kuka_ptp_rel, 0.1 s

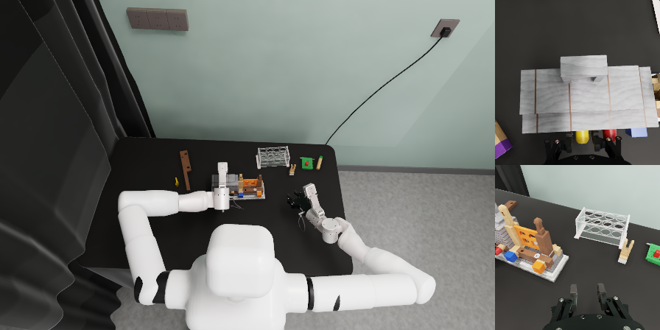R joints 62 84 -98 -118 72 -5 -10, 451 -227 141, 79 45 -42, 50 -87 0, 29. L joints -84 29 109 -101 -136 -1 67, 471 84 66, 49 3 -87, 8 -100 2, 27. Camera -137 -11 1309, 53 0 -85, 3 -100 3

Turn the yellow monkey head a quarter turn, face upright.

R: GRIP(30.0)
L: PTP_REL {A1 1.07, A2 1.46, A3 0.97, A4 -2.36, A5 3.82, A6 -4.30, A7 -1.13}
L: GRIP(26.9)
